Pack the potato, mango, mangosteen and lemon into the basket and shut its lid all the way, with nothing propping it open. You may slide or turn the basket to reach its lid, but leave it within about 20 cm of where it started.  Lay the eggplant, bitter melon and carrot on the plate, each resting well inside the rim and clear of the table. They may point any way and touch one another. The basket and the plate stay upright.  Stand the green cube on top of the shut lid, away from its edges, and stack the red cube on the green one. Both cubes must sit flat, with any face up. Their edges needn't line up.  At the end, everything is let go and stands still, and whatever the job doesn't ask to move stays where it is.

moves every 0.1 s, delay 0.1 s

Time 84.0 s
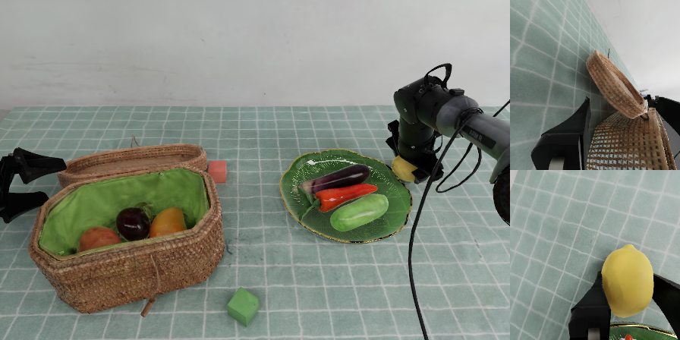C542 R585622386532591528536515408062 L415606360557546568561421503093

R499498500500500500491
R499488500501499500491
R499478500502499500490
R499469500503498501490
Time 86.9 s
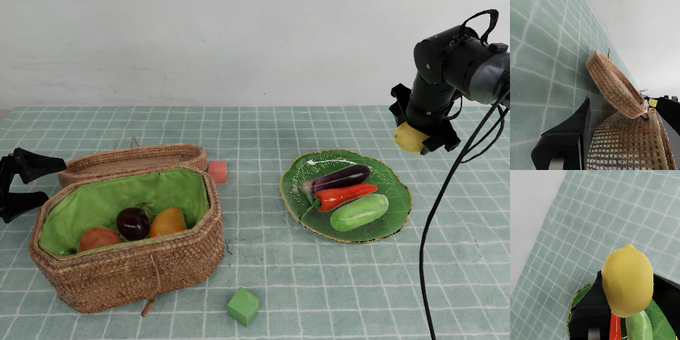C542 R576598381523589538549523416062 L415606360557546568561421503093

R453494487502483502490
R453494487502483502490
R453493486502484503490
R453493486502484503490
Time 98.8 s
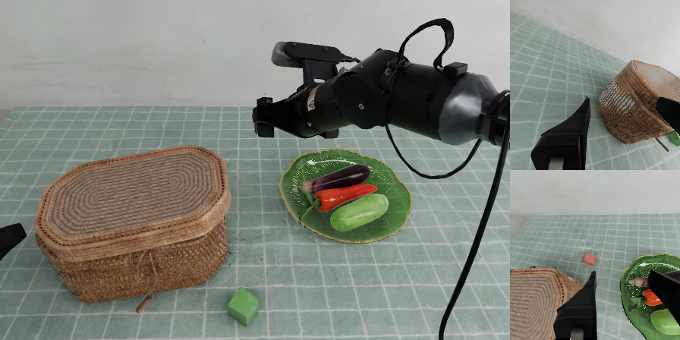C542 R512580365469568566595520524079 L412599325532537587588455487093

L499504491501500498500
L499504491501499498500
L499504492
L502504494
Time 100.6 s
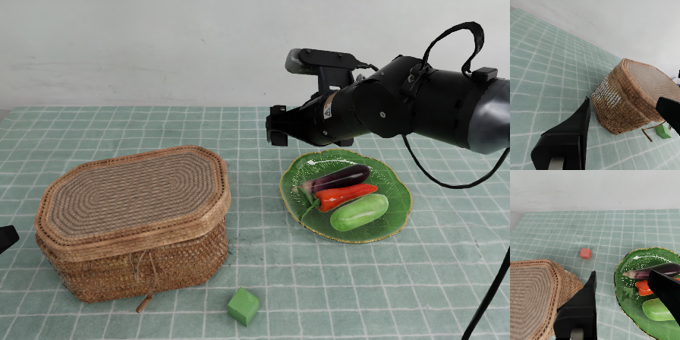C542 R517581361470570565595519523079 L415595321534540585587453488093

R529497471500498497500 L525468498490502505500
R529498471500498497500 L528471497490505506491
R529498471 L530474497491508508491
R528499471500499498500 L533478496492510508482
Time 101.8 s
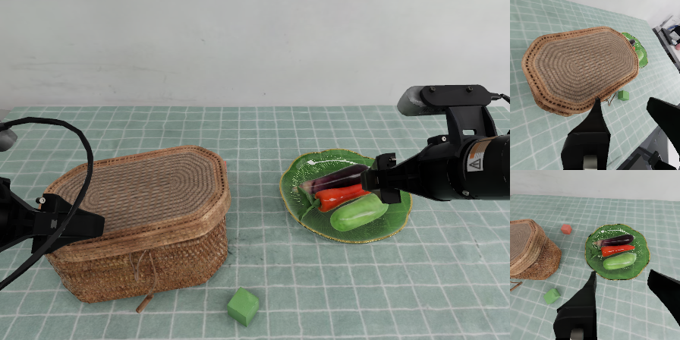C542 R548578331477572565597510523079 L453578313549572549587464466066

R525503472497500497500 L538484501500508509500
R515503480498500498500 L538484502501508508500
R507503488 L539486503501508508500
R502504494 L540488503500508508500
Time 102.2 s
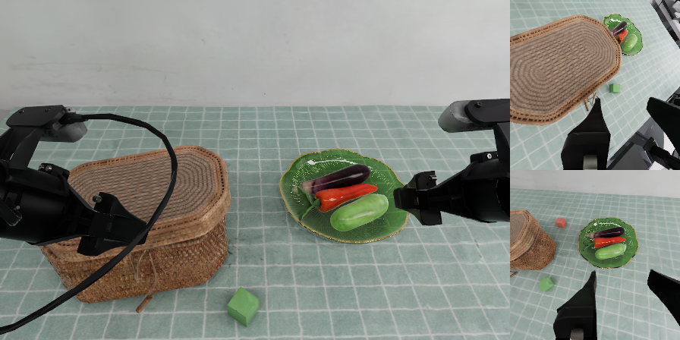C542 R555577324479573565597508523079 L466576310547580539585472455066

R501504496 L541490503500508508500
R501504496 L541496502500509508500
R501503497 L541502500499510508500
R501503497 L537512500499506509500
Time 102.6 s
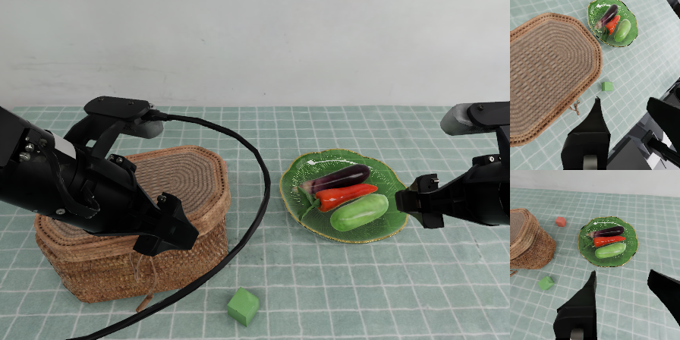C542 R555578324479573565597507523079 L479576309542586530581479446066

R500502498 L534518500500502510500
L528525502501499509500
L525527505503498507500
L522529507503498506500
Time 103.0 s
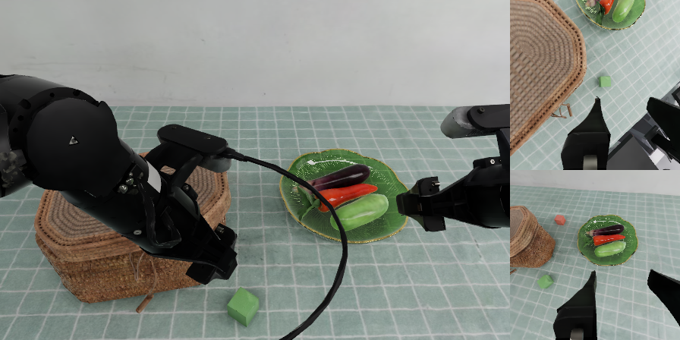C542 R555578323480574564597507523079 L487584307531592523581487442066

L520532506503498506500
L515521506503498503500
L514518506503499502500
L514515505503499501500
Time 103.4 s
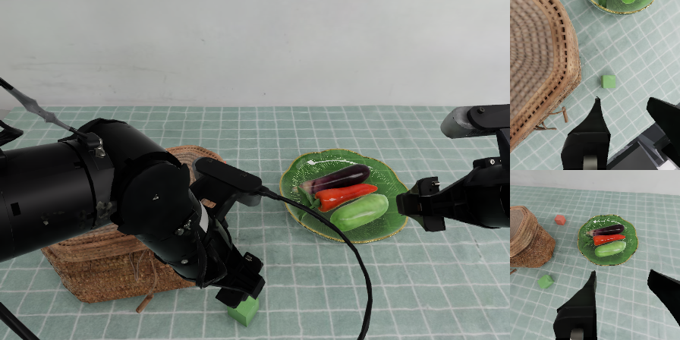C542 R555578323479574564597507523079 L492595307521595522582495443066

L514516505503499501500
L513512504503499500500
L513509505503500499500
L512507505503500498500
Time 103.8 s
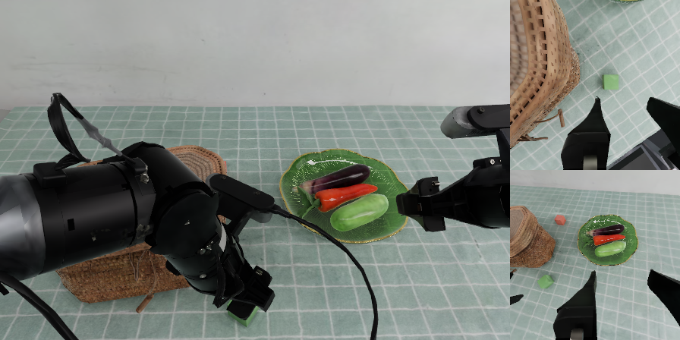C542 R555578323479574564597507523079 L494602307515596522583499444066

L512506505503500498500
L512505504503500498500
L512504504503500498500
L511504504503500498500
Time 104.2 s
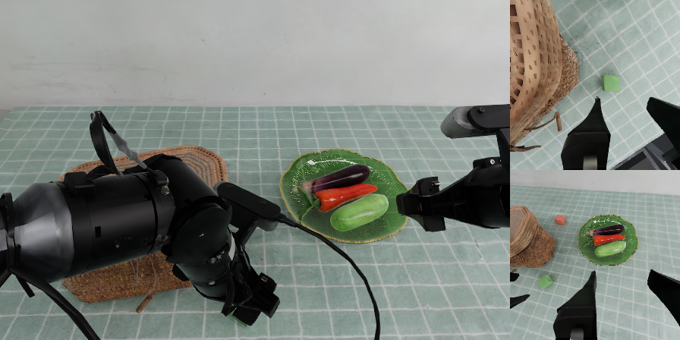C542 R555578323479574564597507523079 L495605307513597521583501444066

L511504504503500498500
L510501504503500498500
L510498504503500497500
L509496504504500496500
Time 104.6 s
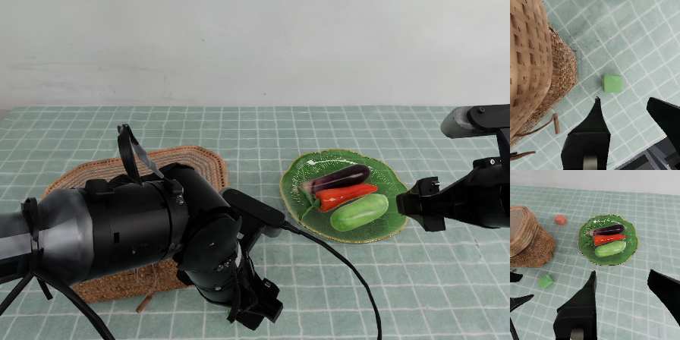C542 R555578323479574564597507523079 L495608307511597521583503444066

L510495504504500496500
L510495504503500496500
L509495504503500496500
L508495504503500497500
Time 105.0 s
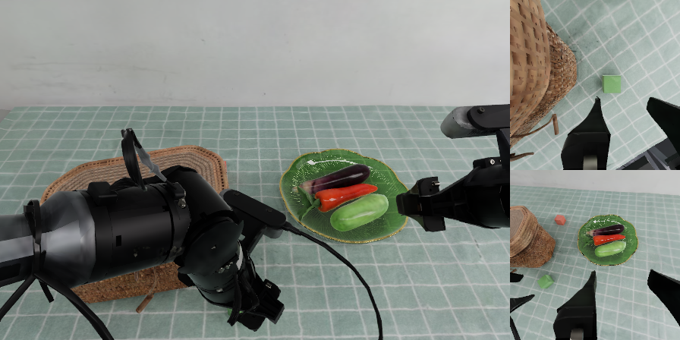C542 R555578323479574564597507523079 L496608307512597522583503444066

L506496503502500497500
L504496502
L502497502
L501498501
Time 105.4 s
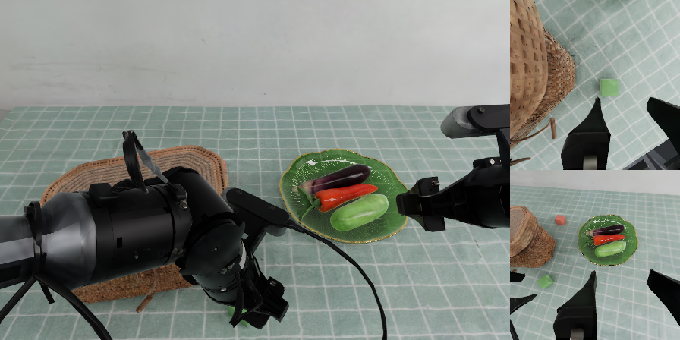C542 R555578323479574564597507523079 L497607307514596524583502444066

L501498501
hold
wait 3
L501512502500497500500
L504524504500495500500
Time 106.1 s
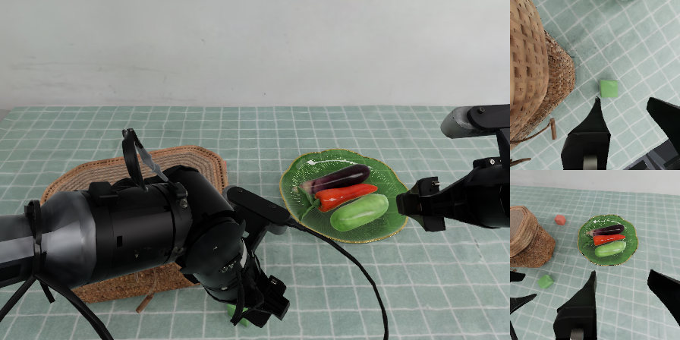C542 R555578323479574564597507523079 L498607308514596524583502444066

L504536506500495501500
L503545505499497502500
L502542503
L501537502
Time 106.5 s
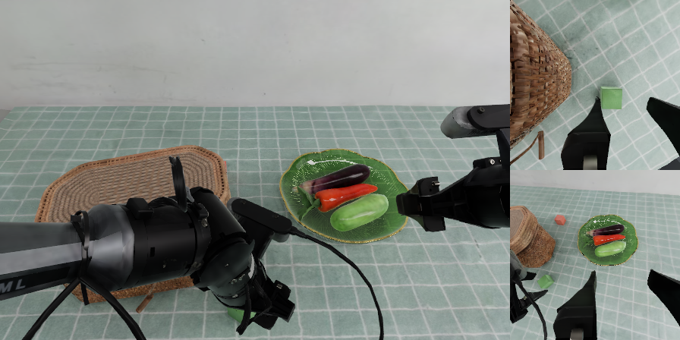C542 R555578323479574564597507523079 L500614310515596526586501448066

L499524500
L497515499
L496509498499499502491
L495508498499499502491
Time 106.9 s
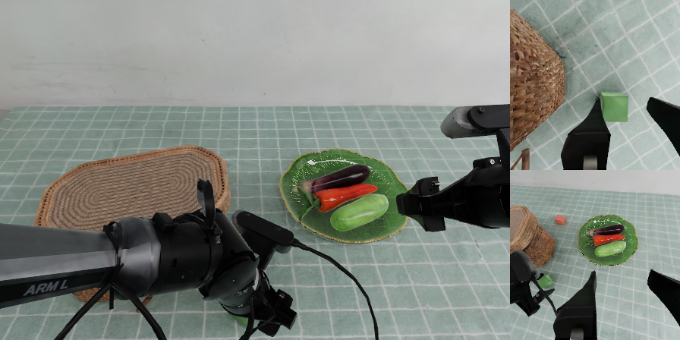C542 R555578323479574564597507523079 L501622311515595526585501448066

L495508497499499502482
L495508497499500502482
L496506497499500502482
L498504498499500501482
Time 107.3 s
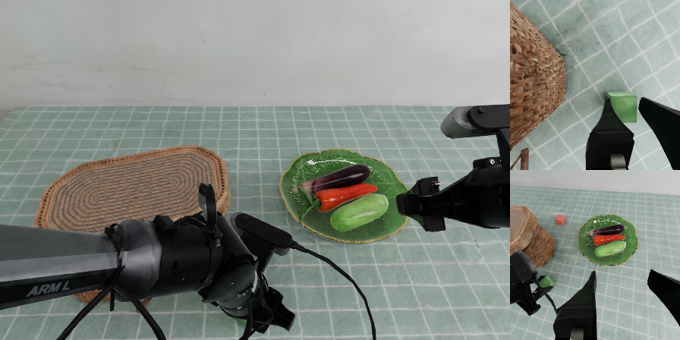C542 R555578323479574564597507523079 L500623311514596526586501449040

L499502499499500501482
L499501499500500501482
L499500499500500500483
L499500500500500500491
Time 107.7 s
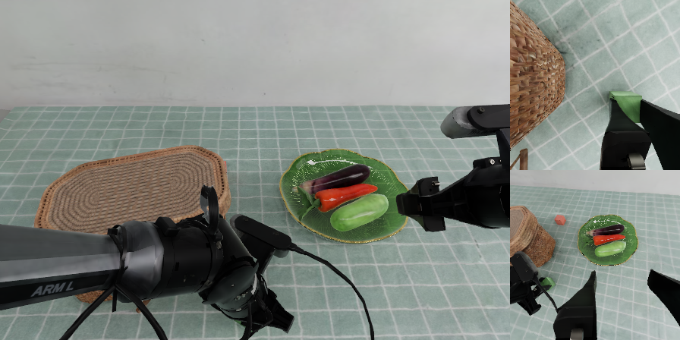C542 R555578323479574564597507523079 L500624311513596525586502449027

L500500499500500500491
L500489500500500500491
L500478500
L500468499
